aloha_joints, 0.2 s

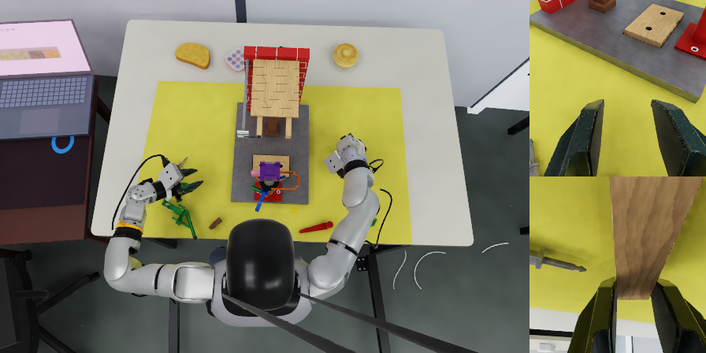R joints -91 -47 121 51 2 -9 47, 381 -300 19, 24 -42 -88, 87 49 0, 22. L joints -14 72 -15 5 -51 1 -53, 286 181 78, 46 -78 -43, -86 -51 1, 34. Camera -5 0 1024, 30 -1 -96, 0 -100 1
[-0.241, 1.254, -0.262, 0.083, -0.887, 0.020, -0.920, 0.42, -1.582, -0.827, 2.110, 0.887, 0.036, -0.161, 0.817, 0.27]

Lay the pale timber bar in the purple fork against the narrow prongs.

[-0.241, 1.254, -0.262, 0.083, -0.887, 0.020, -0.920, 0.41, -1.692, -0.920, 2.123, 0.726, 0.017, -0.145, 0.856, 0.00]
